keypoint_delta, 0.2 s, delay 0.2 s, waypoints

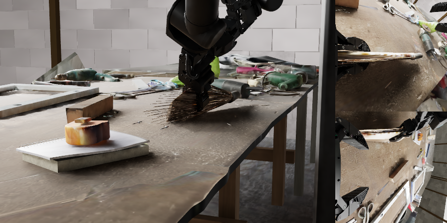R 117 68 1699, -67 57 -48, -67 -17 72, 101. L 78 204 1421, 3 68 74, 75 48 -46, 19. Camera 243, 0 16 99, 100 0 0

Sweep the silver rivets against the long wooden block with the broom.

R499500501498499502504500496 L491499513468491511494509489
